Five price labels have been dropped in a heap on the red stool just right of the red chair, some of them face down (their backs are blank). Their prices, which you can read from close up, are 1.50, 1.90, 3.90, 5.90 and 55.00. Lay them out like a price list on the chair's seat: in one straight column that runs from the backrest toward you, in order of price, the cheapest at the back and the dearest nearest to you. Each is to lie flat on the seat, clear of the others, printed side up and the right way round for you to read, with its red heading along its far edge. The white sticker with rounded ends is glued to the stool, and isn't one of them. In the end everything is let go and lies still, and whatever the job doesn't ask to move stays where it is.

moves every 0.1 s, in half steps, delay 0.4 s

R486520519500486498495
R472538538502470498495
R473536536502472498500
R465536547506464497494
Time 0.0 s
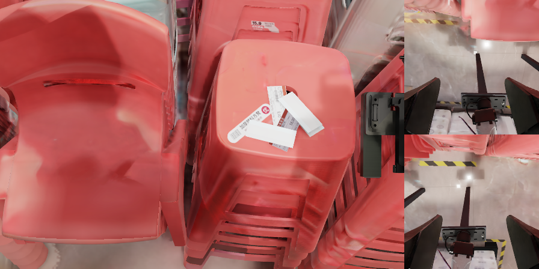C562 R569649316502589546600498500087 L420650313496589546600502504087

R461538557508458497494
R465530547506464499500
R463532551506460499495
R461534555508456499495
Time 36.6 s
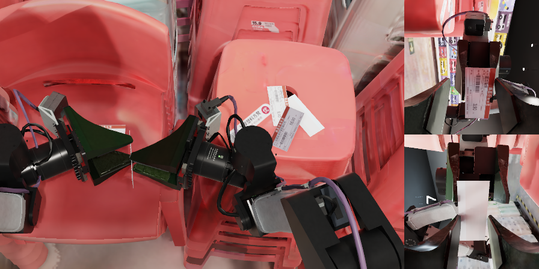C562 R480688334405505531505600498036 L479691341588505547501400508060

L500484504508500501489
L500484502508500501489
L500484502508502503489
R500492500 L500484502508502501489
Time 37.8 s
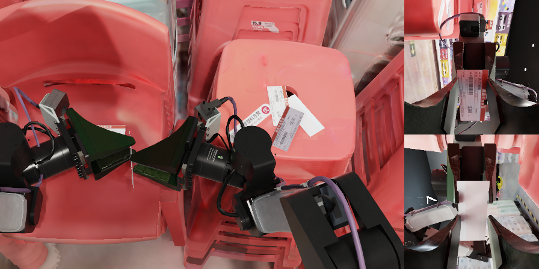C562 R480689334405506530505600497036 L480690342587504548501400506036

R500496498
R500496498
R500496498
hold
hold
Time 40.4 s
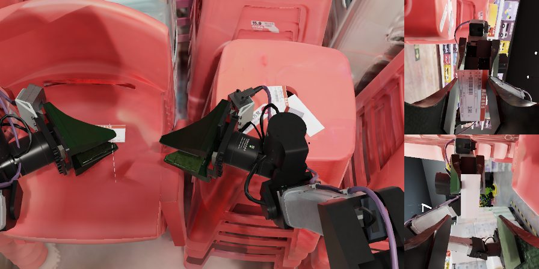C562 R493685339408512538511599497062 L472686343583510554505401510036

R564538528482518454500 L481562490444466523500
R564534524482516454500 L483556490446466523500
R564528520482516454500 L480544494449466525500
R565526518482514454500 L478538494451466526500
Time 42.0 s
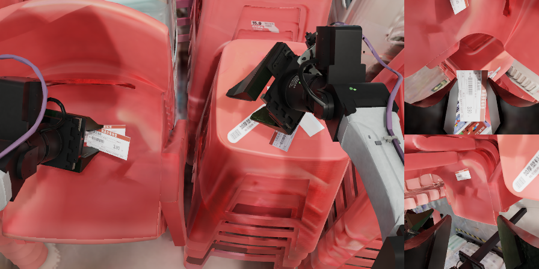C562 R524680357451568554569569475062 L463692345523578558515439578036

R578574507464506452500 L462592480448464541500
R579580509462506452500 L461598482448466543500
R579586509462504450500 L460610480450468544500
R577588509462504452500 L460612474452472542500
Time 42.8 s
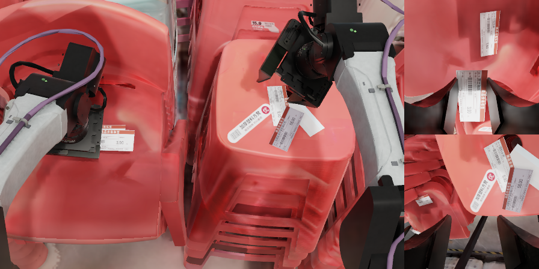C562 R541685370487588545586533461062 L458708351481595525503475597036

R543576488470500475500 L475570462470490519500
R538574481470500479500 L478564458472492517500
R534568479472500481500 L480556456474494516500
R530566477473500483500 L482552458475494514500
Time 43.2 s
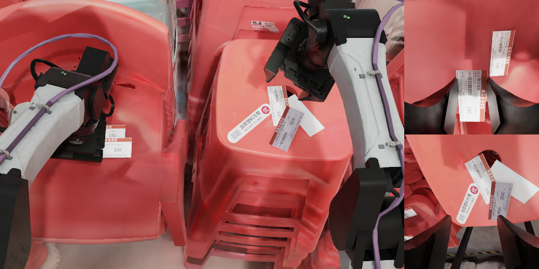C562 R546690373498592540589520458062 L456717351472595515500485599036

R528568477473498485500 L482554456473496514500
R528568479473498485500 L480558456473496514500
R526568480473498487500 L480556456473496514500
R526564478475498488500 L482548458475496512500
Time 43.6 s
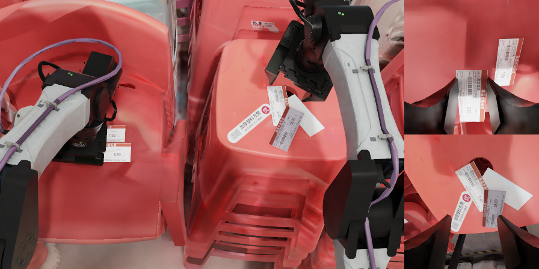C562 R549694375503593536589513457062 L455721350469595511498488599036

R524558476475498488500 L482542460477496512500
R525552474477500488500 L482538460479496512500
R524552476477500490500 L481536462479496512500
R523552474477500490500 L482536460479496512500
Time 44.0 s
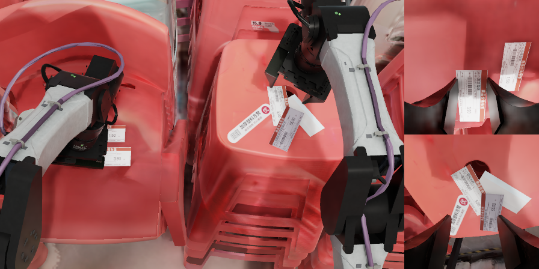C562 R549697375505594534590511457062 L455724349468595508498491600036

R523552474479500490500 L482538460479496512500
R518546476481498492500 L485532464481496510500
R514532481484498495500 L489520471485498509500
R507520485490498497500 L494506481491498505500
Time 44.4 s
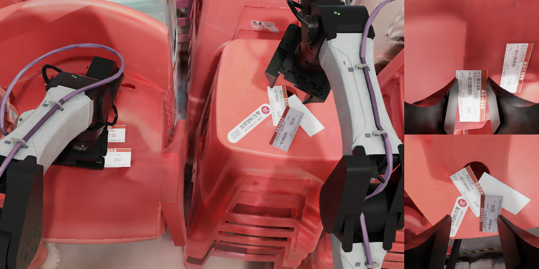C562 R550697375505594534590510457062 L455724349468595507498492600036

R503508492 L497500492
R500496498
R498494500
R498496500
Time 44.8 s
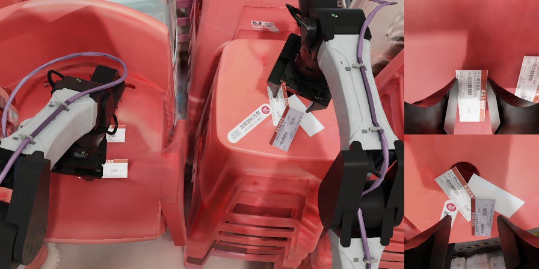C562 R552703373509596526590503457062 L453729345464593499497500600036

R498496500
R498496500
R498494500
R498492502
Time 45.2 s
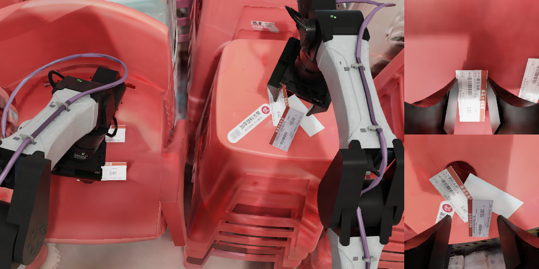C562 R553704372509597524590502457062 L453729344463593498496501600036

R498490504
R497484506
R497484506
R498486504
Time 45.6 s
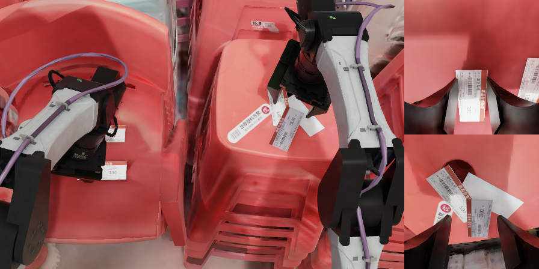C562 R553705372509597523590501457062 L453729344463593498496501600036

R498486504
R498486504
R498486504
R498488504
R498490504
R500496504
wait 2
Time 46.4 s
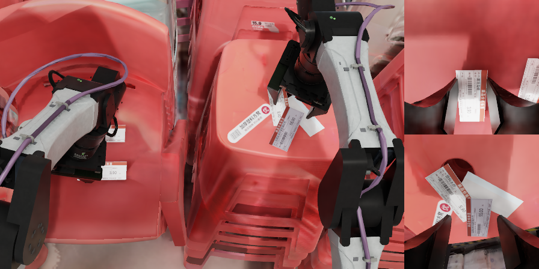C562 R553705371509597523590502457062 L453729344463593498496501600036

R504508504498500500500 L494504497
R510516505494500499500 L486506495
R510528503492500499500 L488506495
R511548495486500499500 L491508493
R508572483478500498500 L493506493
R506578480476500498500 L493504493
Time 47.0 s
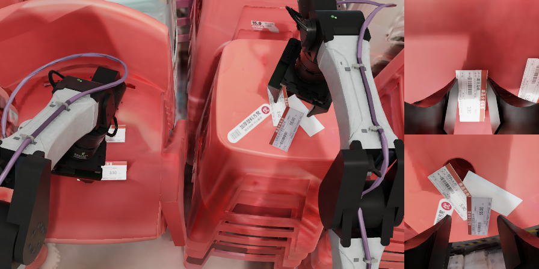C562 R553703372509596525590503457062 L453729344463593498496501600036

R506582480474498498500 L493504493
R506584480474498498500 L493504493
R506582480476498498500 L492500495
R506572480478498498500 L494494501
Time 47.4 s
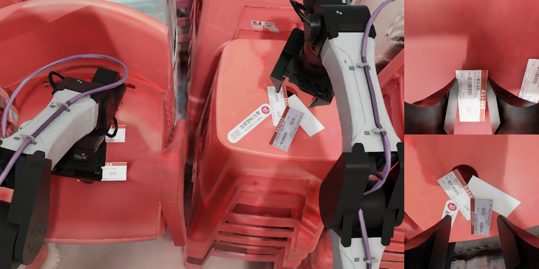C562 R553700375509595529590505457062 L453729344463593498496501600036

R506564480480498498500 L495490506
R506564480480498498500 L495490506
R506564480480498498494 L496490504
R506564480480500498494 L498490502
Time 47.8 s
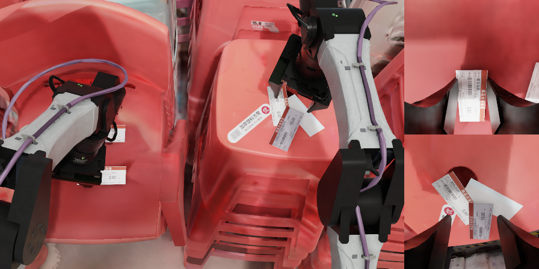C562 R553704374509596526590503457062 L452731342463593497497502600036

R506564480480500498489 L500492502
R506558482480500498489 L502492502
R506544482484500499489 L502492502
R505518488492500499489 L502494502
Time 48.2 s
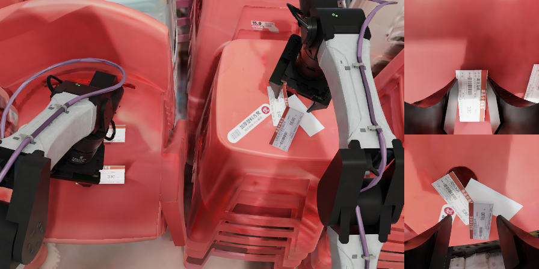C562 R553704374509596526590503457058 L451731343463593497497502600036

R503510492494500499489 L502496500
R499508492496500500489
R494508495496500500489
R494510495498500502490
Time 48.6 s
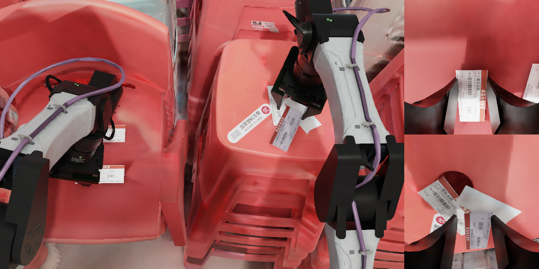C562 R554711373510598520590499457043 L451730343463593498497501600036

R494510495496500500492
R497512494496500500495
R499510494
R499512494
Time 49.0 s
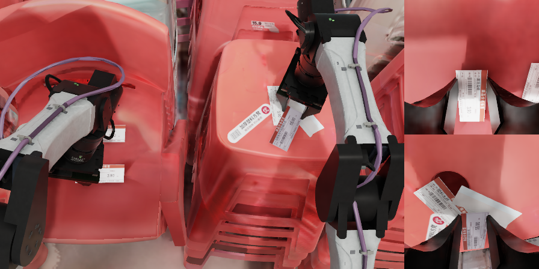C562 R555710372510598519590499457031 L451730343463593498497501600036

R499512494
R499510494496500500507
R499510494
R499512494
R499510494
R499510494
R499510494
R499510494
R499512494
R499510494496500500535 L500500500500500500514
R499510494496500500535 L500500500500500500511
R503512492494502497523 L500500500500500500508
R509512489494502495500
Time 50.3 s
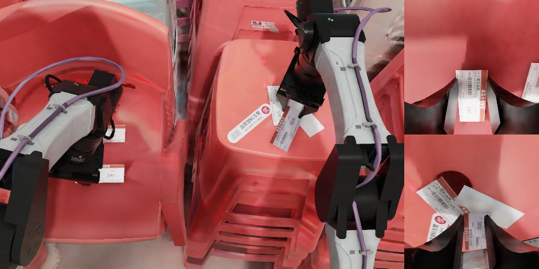C562 R554710373510598519590499457027 L451730343463593498497501600036

R509512489494502495500
R509510491494502497500
R507506493
R505492492500502498500
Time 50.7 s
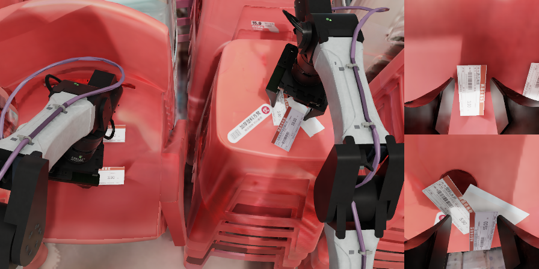C562 R553710373508598520591501458061 L451730343463593498497501600047

R505478494504502498500
R501468490510502501500 L502488504502500500500
R499458486514502501500 L503476508506500499500
R497456486514502503500 L503466510508500499500
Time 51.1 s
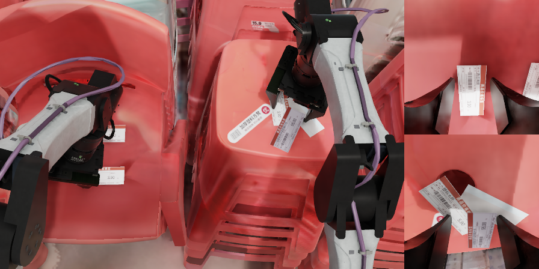C562 R553711373509598519591500458061 L451730343463593498497501600047

R494456497516502505500 L503462512510500497500
R489452511520500506500 L501466510508500499500
R489450513520500506500 L501474506506500499500
R487448511520500506500 L502482504
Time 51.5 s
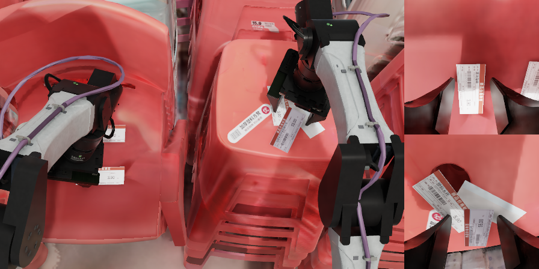C562 R554711371510598520591500458061 L452729343463593499497500600047

R487448511519500508500 L502484504504500498500
R485446511519500508500 L502482504
R485444513519500508500 L501478506506500499500
R485444515519500508500 L502484504
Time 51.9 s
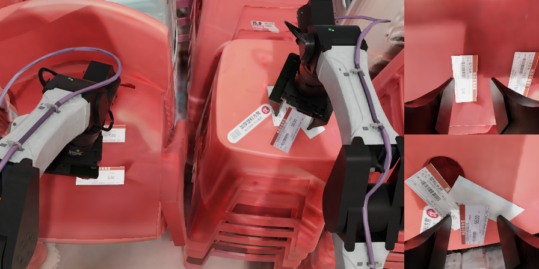C562 R554711368510597521590500457061 L452723345465593504497494600047

R485446515517500508500 L502492502
R484446517517500508500
R484444517517500508500
R484446517517500508500
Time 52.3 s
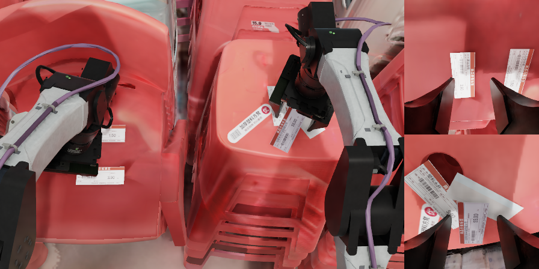C562 R554711367510597521590500457061 L452721346465594506497492600047

R484446517517500508500
R486450517517500508500
R487466513512500505500
R491488509506500505500
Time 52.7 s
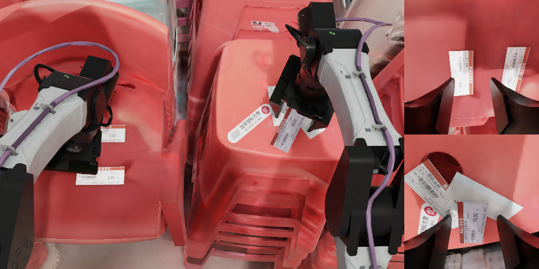C562 R554711367510597522590500457061 L452720346465594508497491600047

R493504507
R497506508
R497508508
R499506508
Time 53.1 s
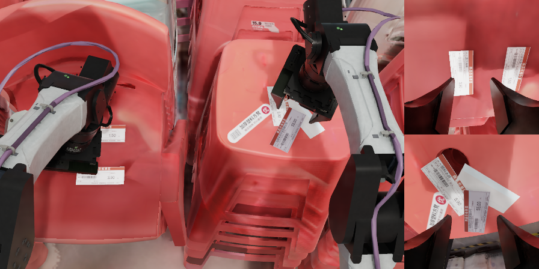C562 R553703368508596528590505457061 L452720346465594508497491600047

R501506506
R502508504
R502508504
R500508504
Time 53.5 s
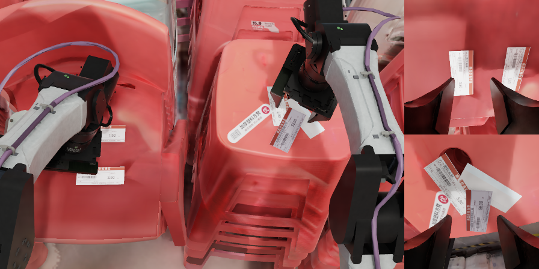C562 R553703368507596528590506457061 L452720346465594508497491600047

R500506502
R500508502
R502510500
R500512498
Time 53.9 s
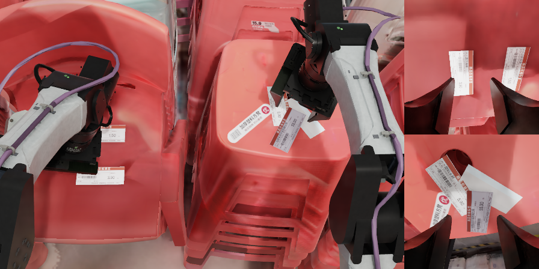C562 R553703369507596529590507457061 L452720346465594508497491600047

R500510496
R500506498
hold
hold
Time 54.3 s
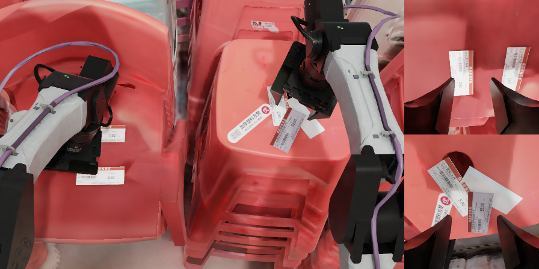C562 R553703369507595529590507457061 L452720346465594508497491600047

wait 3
R499512488498504498495
R496522480494506495495
R498524478494506495500
R497512486496506496500
R498506496
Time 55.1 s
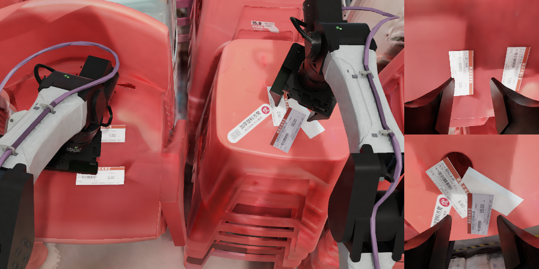C562 R553704369507596529590506457061 L452720346465594508497491600047

R502506496500502496500
R503512494
R503516492497502494500
R503520492494502495500
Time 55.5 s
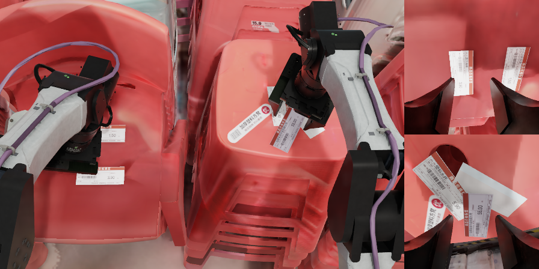C562 R552708367507597524589505455057 L452720346465594508497491600047

R503516494494502495500
R503520492494502495500
R503518492494502495500
R503516492495502493500
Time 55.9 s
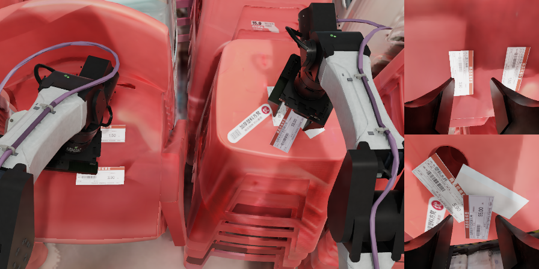C562 R552709367507597524589505455057 L452720346465594508497491600047

R503516492495502493500
R503516492497502494500
R503514492496502496494
R503514492494502495494
